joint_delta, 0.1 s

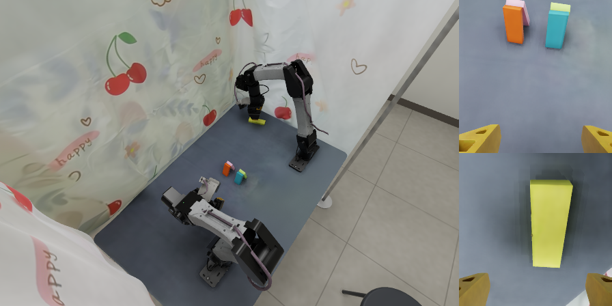R joints -5 113 87 -74 5 -27, 323 -351 65, -20 -6 -98, 38 -92 -2, 65. L joints 1 56 34 -58 50 77, 159 188 120, 14 -76 -63, -98 -18 0, 54. Camera -150 456 919, 39 -47 -79, -77 -64 0

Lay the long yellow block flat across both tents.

R492507515496506500501 L503512508497516500501
